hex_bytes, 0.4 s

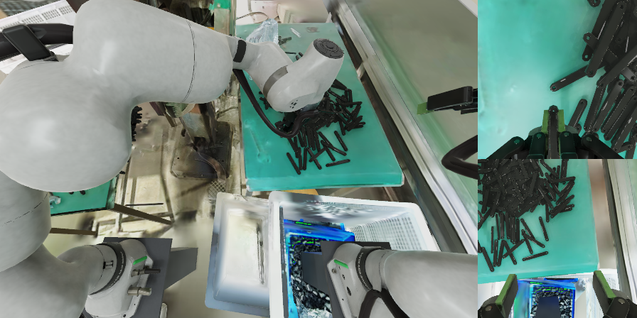R 457 315 273, 3 89 45, 100 -3 -1, 91. L 189 576 385, 0 100 5, 94 -2 34, 12. Camera 690, 0 90 43, 100 0 0

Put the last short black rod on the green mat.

8008008008008008000057FD7FF8048087FD806FF4
